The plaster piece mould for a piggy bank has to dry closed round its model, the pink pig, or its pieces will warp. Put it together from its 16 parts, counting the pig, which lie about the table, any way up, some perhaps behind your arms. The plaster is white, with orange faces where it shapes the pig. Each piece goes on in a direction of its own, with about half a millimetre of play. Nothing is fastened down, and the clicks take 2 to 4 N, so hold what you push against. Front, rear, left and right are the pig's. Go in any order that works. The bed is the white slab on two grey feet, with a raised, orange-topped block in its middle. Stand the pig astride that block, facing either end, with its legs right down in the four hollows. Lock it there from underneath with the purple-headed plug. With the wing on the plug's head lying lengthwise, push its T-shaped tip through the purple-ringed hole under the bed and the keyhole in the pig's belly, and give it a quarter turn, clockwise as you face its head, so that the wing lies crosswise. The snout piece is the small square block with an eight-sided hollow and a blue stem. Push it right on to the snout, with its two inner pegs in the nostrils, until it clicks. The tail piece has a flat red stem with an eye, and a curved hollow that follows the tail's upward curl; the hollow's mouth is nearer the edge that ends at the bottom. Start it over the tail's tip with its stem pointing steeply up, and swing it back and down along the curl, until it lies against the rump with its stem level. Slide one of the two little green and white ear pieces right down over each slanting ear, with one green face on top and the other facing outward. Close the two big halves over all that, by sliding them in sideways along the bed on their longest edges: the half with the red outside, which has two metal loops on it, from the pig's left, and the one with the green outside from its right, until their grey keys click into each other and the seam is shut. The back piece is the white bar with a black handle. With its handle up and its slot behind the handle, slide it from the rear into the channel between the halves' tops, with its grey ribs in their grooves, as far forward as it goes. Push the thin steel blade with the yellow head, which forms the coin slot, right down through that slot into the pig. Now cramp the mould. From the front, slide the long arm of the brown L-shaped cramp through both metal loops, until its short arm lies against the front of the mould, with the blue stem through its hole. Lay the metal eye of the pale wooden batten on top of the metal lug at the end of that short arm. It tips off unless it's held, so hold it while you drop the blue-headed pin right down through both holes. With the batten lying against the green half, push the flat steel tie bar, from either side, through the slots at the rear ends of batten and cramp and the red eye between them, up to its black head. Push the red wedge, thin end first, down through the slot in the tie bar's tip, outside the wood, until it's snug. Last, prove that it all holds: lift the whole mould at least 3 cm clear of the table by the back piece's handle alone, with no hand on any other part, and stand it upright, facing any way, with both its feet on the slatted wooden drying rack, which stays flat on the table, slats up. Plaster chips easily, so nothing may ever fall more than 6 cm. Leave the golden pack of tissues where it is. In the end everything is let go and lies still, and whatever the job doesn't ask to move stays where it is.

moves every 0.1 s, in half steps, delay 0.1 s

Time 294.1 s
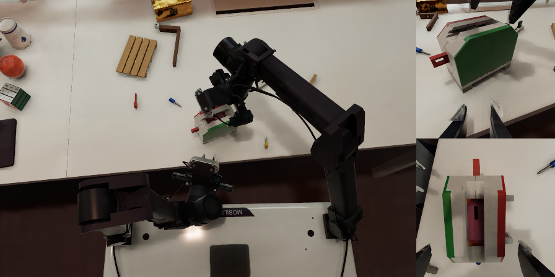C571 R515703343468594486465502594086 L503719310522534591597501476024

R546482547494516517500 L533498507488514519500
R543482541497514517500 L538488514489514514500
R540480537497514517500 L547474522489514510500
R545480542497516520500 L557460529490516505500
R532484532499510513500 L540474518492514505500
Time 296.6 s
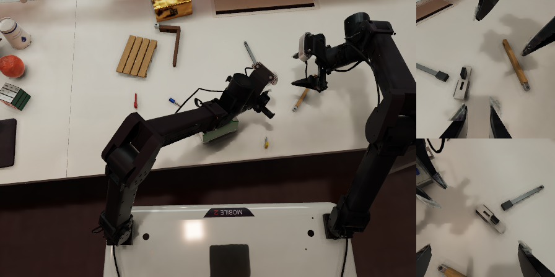C571 R563701371428568510514500599086 L543708362563553557567499426024

R499494502 L507528542502514497500
R501496503 L499536554504512498500
L496524547504508498500
L510512532505508496500
L524508522503508495500
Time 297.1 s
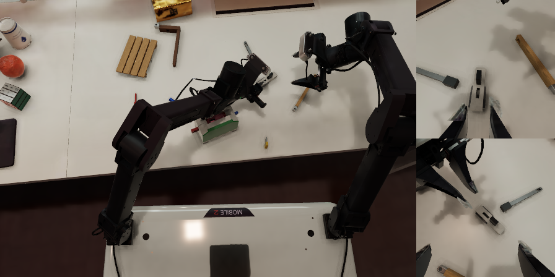C571 R563700371427568511514499599086 L542716372566553553563499423024

L523512519503506495500
L517510518502506497500
L515504517504504498500
L513500513504504498500
L513502510
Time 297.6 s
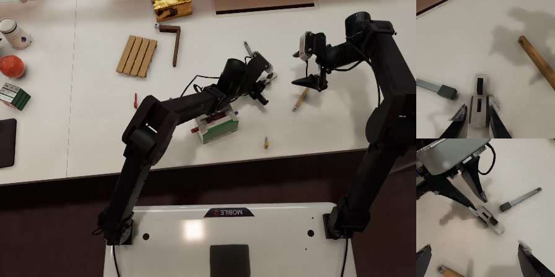C571 R563700372427568511514499599086 L545719375567552553562499422024

L511502512
L511502512
L511502509502504497500
L508498505
L508492503
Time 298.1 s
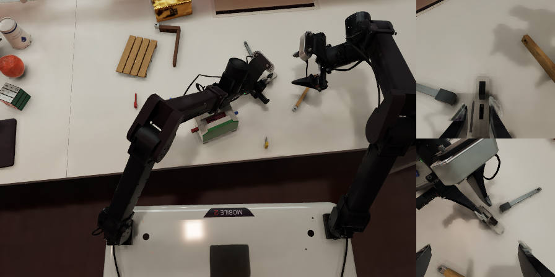C571 R563700372427568511514499599086 L546722377567552552562499421024

L508488503
L506490501
L506490501
L503492502
L502496501
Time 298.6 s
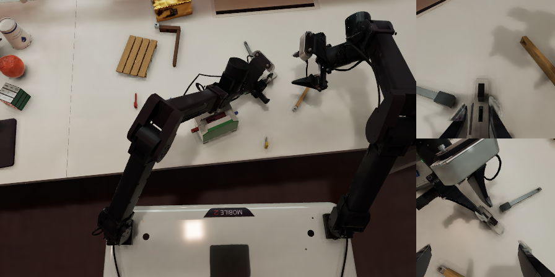C571 R563700372427568511514499599086 L547721378569551552561499421024

hold
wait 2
L512508507
L522512514
L523518512
L514516504
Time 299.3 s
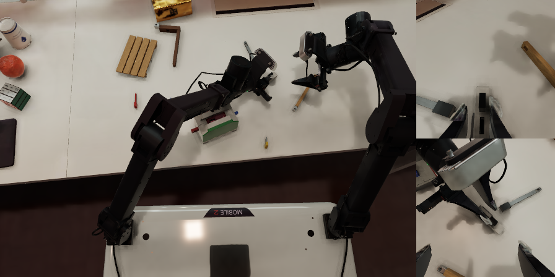C571 R563700372427568511514499599086 L550722380570550552560500420024

L508512505
L509510508
L509510508
L508514505
L511514505
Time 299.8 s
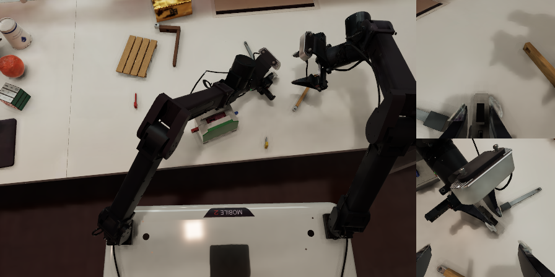C571 R563700372427568511514499599086 L552724382570550552560500420024

L511512505
L508510503
L502506501
L498504499
L498504499
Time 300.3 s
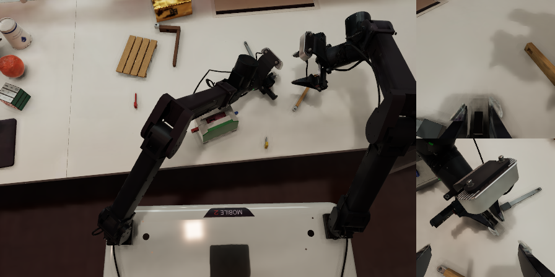C571 R563700372427568511514499599086 L554725383569550552560500420024

L498504499
L498504499
hold
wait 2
L500500500500502500476
L500500500500502500476
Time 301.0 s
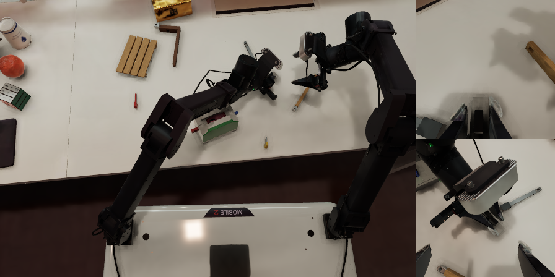C571 R563700372427568511514499599086 L554725383569551552560500420012

L500500500500502500488
L500500500500502500493
L500500500500502500493
L500500500500500500493
hold
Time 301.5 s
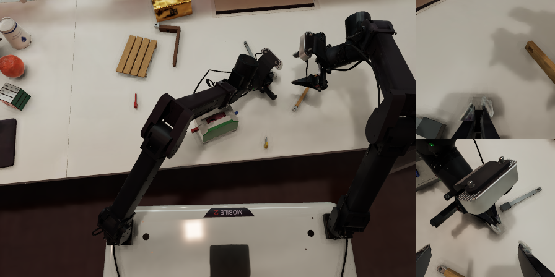C571 R563700372427568511514499599086 L554725383569551551560499420008

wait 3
L499486497499502502493
L501470494499504502493
R486502492500494504500 L481452493498506503493
R475506484500488507500 L461434494502508501493
R468506480499484509500 L453428499504506500493
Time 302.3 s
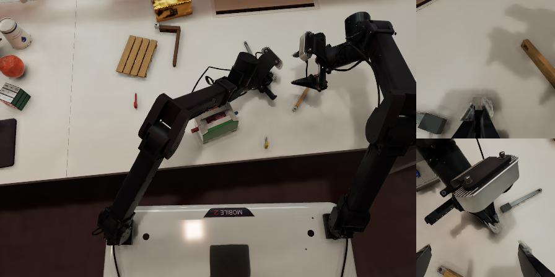C571 R561700370425566508510499599086 L550718381570553548557500418008

R460510473498480511500 L440448498503506502493
R454514469499478513500 L432466488500506504493
R450514467499476513500 L433470482498508503493
R450514464498476515500 L434468480501508503493
R451512462498478515500 L432466476502508501493
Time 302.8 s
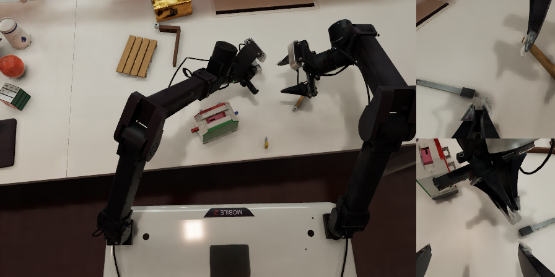C571 R552703364419559495495501600086 L535712380570555546555501416008

R452510463498478515500 L435470476501508503493
R452510460498478515500 L437472472499508502493
R451510458497478517500 L436474467500508500493
R453508461497480517500 L438478464500508500493
R454510460497482517500 L440478460500508500493
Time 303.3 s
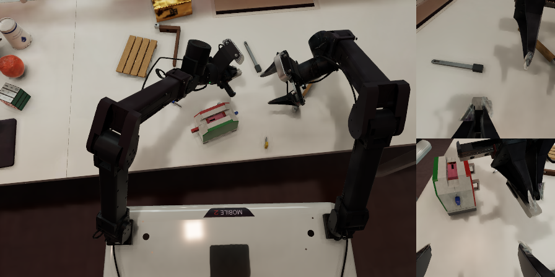C571 R539706355414548479477501597086 L517706373570557542551501414008

R454510457497482517500 L440480456500508500493
R454508457497482517500 L443482455500508500493
R455508455494482517500 L444484453500508500493
R455510451494482517500 L445486449501508498492
R457510452494484517500 L446488447499508497492
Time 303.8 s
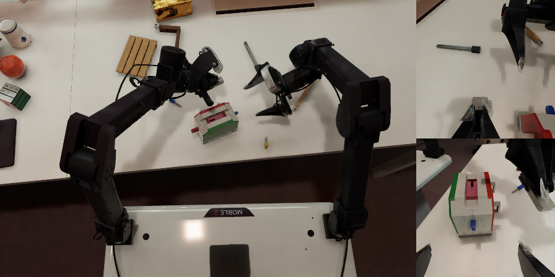C571 R528709345413535466463499593086 L503703362572557539547501412008

R474504470495490511500 L450490445499508497492
R491498487497496505500 L453492440499508497492
R500498496 L455494439500508496492
L458496436500508496492
L459498434500508496492
